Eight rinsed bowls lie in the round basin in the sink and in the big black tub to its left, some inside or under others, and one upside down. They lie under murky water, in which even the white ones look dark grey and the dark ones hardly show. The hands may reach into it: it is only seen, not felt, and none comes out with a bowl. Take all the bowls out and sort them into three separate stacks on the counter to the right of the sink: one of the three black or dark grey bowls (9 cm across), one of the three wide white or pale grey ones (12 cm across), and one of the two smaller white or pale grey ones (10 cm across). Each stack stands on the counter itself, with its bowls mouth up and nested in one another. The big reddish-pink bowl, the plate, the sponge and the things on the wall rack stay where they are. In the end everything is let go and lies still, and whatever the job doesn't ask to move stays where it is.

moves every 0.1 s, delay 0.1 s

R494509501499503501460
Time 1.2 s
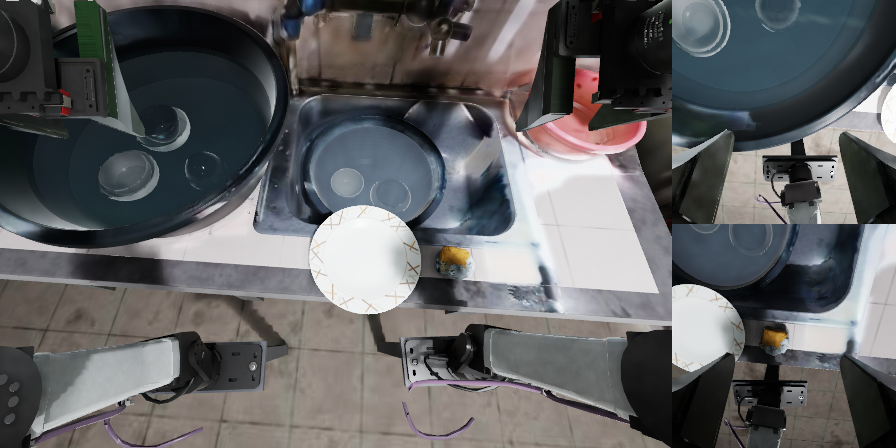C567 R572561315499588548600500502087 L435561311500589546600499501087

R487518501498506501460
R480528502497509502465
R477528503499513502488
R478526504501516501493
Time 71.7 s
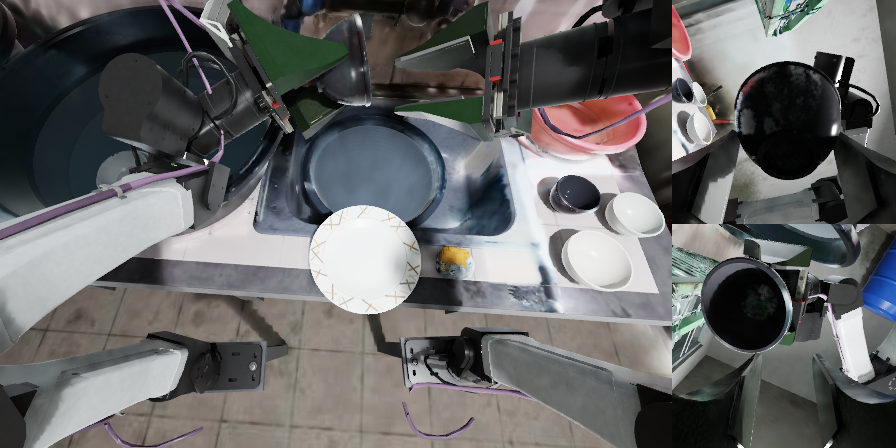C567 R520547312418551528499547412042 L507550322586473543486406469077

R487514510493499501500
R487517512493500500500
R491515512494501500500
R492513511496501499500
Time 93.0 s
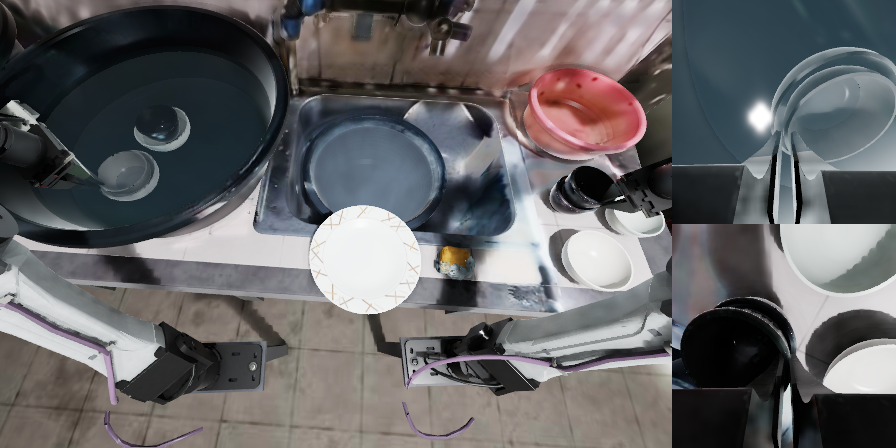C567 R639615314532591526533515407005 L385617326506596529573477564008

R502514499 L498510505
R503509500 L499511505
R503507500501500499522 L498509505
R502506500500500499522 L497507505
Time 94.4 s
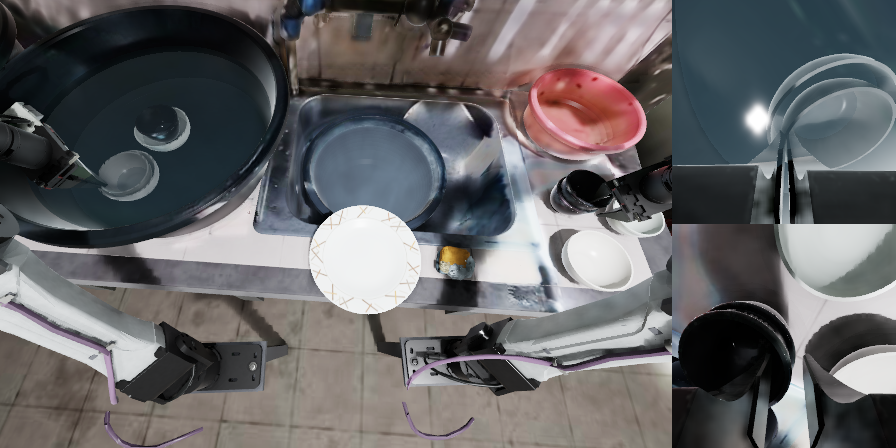C567 R639618314532591526533515407026 L385618327506595530573476564002

R500494500 L498506501
R498486500501500501500 L498506501
R494472497 L498506501
R491458495 L498506501
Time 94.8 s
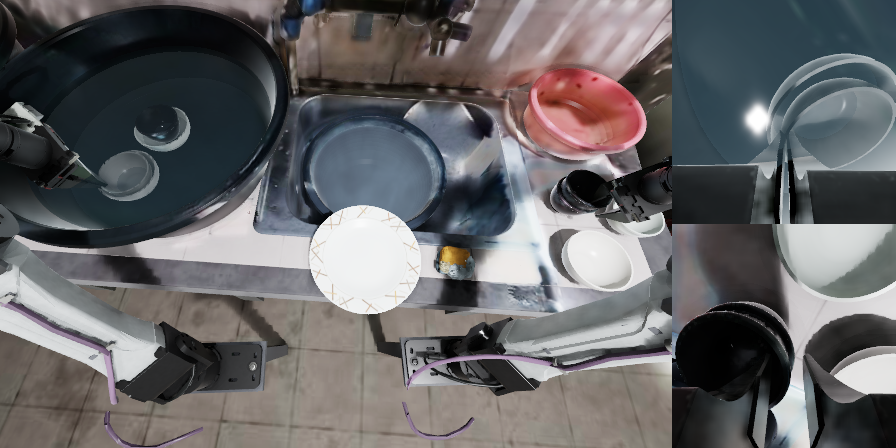C567 R639618314532591525532515407026 L385618327506595530573476564002

R482450497502496500500 L499494499498501500498
R473445497503493499500 L501482496
R463452497504490499516 L506468496499502500498
R456462501504486499516 L511455495502502502498
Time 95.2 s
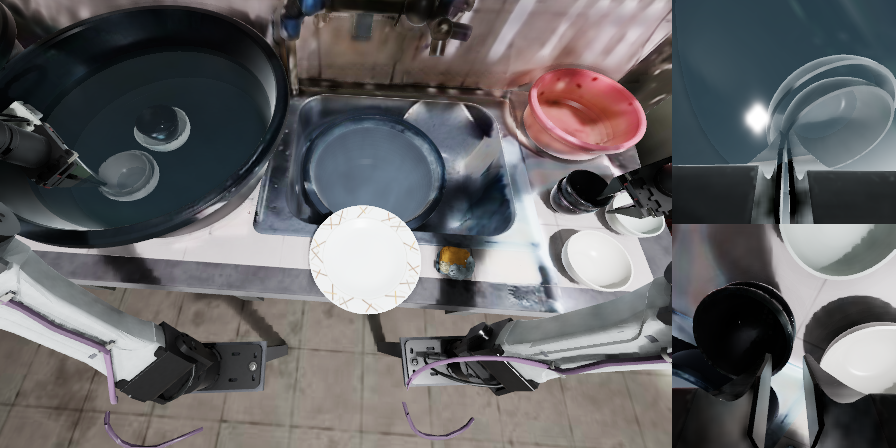C567 R635609313532591526534514407029 L385617328506595530572476564002

R456473501504485500510 L515450494503502502499
R454483500503485502500 L526448493508502504499
R455487499503485503500 L533442493513503506498
R455486501503485502500 L540441493517503507498
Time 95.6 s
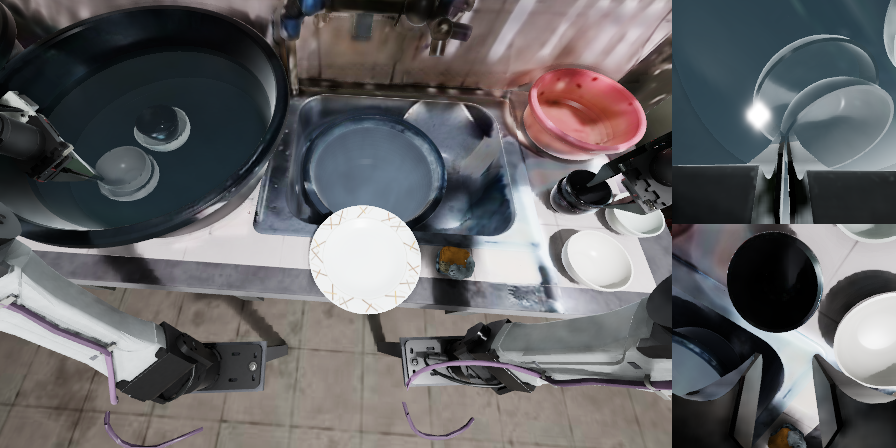C567 R625603314531590531545516412042 L389611327507595530574475563002

R464485500503488502500 L530453498516501506498
R465484501504488502500 L527460502517500506498
R463486500504487502500 L528464503518500506498
R457486500504485502500 L535462502520501507498
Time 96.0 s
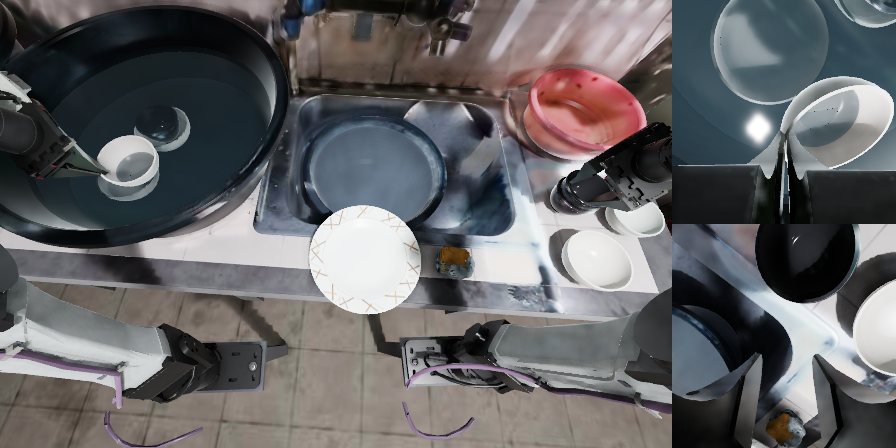C567 R616601315527589535553517417042 L400602324504592539577472557002

R463486500504487502500 L527460505519501507498
R464485500504487502500 L526457506520500507498
R463487499504487502500 L527460506520500506498
R457488499503485502500 L536462502519501505498
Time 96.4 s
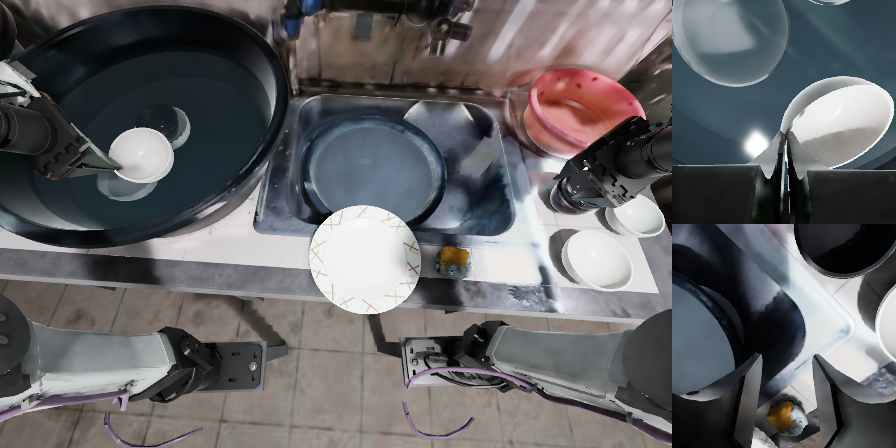C567 R608599316524589540562518424042 L410595323501587550580469552002

R464487498503488502500 L528464503517501504498
R465487498504488502500 L527462504517500504498
R463488497503488502500 L529464503517500503498
R457488497503486502500 L538465500516501502498
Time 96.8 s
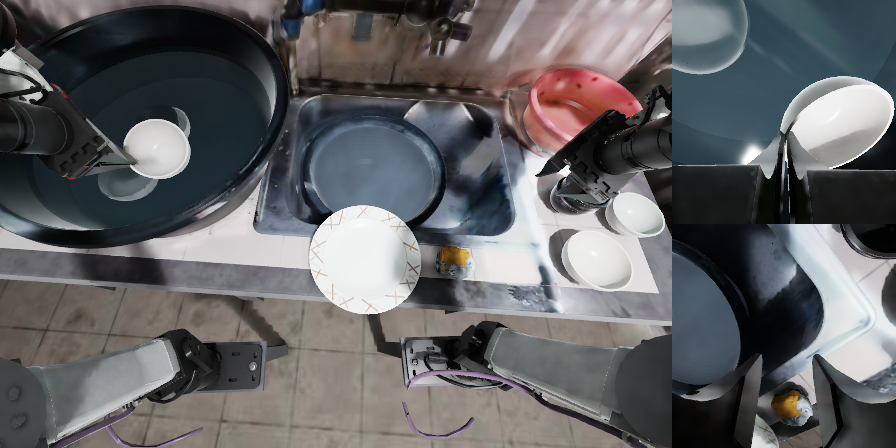C567 R599598317520588544569519431042 L421590322501581558582466545002

R465487498503488502500 L528467500515500503498
R466487496503488502500 L525467500514499502498
R464488496503488502500 L526470499512499501498
R458488496503486502500 L534470497511500500498
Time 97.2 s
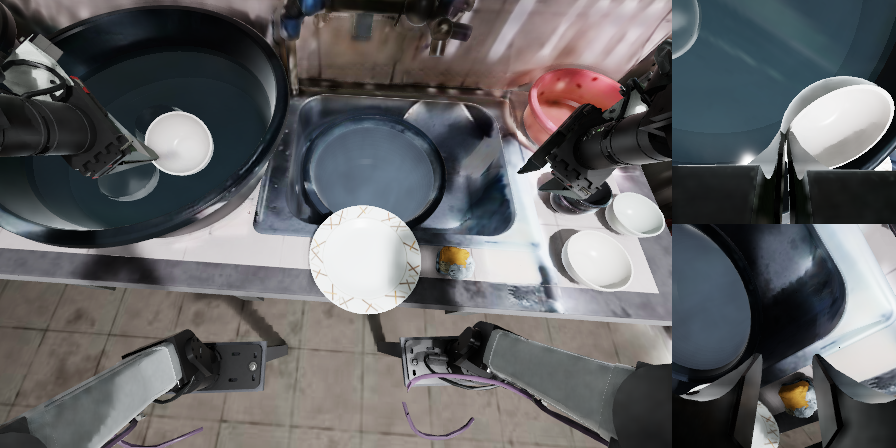C567 R589596319515587547577520440042 L435585321506576564584462538002

R466489495503488502500 L526471498510499501498
R468489495503489503500 L526473496508498500498
R465490495503489503500 L528476494506498498498
R458489496503486503500 L535475492505500497498
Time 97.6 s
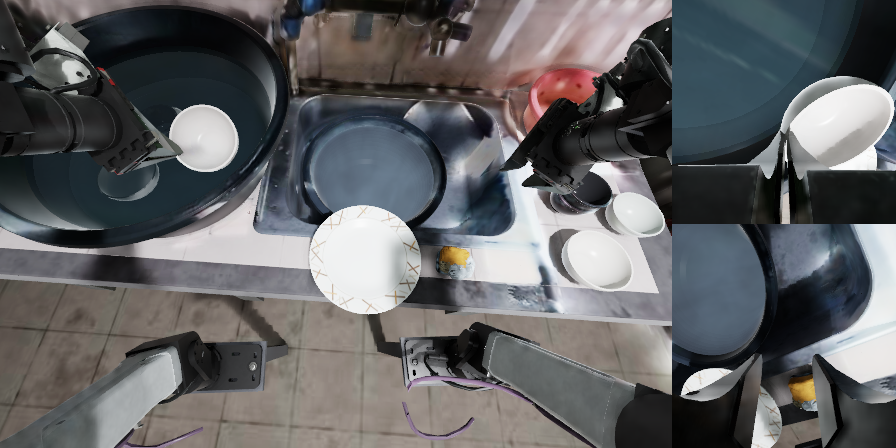C567 R581594319511586550583520448042 L445581321511574566585459532002

R466489495503489503500 L525475492505498497498
R468488495503490503500 L525476492504498497498
R466488494503490503500 L530478492502499496498
R460487495503487503500 L539479492501501495498
